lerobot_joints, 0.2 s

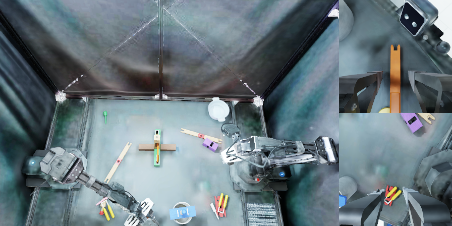R joints 0 -44 33 -1 92 71, 1 -310 251, 0 14 -99, 36 -93 -13, 21. L joints -26 22 20 -13 21 26, -232 46 20, -29 -37 -88, -74 67 -3, 39. Camera -253 -18 1228, 43 -3 -90, 1 -100 3
{"right_j1.pos": 0.4, "right_j2.pos": -44.1, "right_j3.pos": 32.8, "right_j4.pos": -1.2, "right_j5.pos": 91.9, "right_j6.pos": 70.6, "right_grip.pos": 34, "left_j1.pos": -26.5, "left_j2.pos": 21.6, "left_j3.pos": 19.6, "left_j4.pos": -13.2, "left_j5.pos": 21.3, "left_j6.pos": 26.2, "left_grip.pos": 63}

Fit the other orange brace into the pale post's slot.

{"right_j1.pos": 0.4, "right_j2.pos": -44.1, "right_j3.pos": 32.8, "right_j4.pos": -1.2, "right_j5.pos": 91.9, "right_j6.pos": 70.6, "right_grip.pos": 34, "left_j1.pos": -26.4, "left_j2.pos": 22.4, "left_j3.pos": 19.3, "left_j4.pos": -13.4, "left_j5.pos": 21.3, "left_j6.pos": 27.0, "left_grip.pos": 64}
